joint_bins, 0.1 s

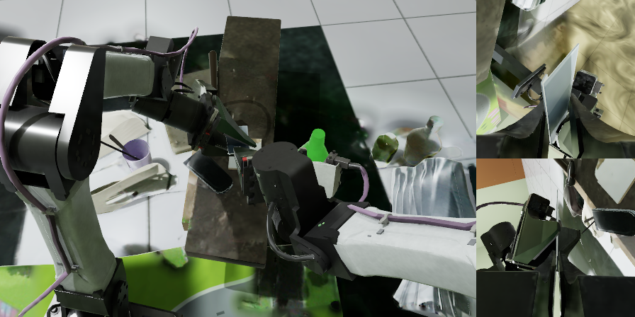R joints 56 84 33 24 29 107, 277 79 139, 84 37 -40, -39 -10 -92, 3. L joints 2 102 60 -35 60 -40, 303 79 121, 13 -86 -49, 49 -37 79, 19. Camera -120 0 701, 56 12 -82, 21 -98 0

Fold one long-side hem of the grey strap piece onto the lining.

128 128 128 128 128 127 0 128 128 128 128 128 128 100
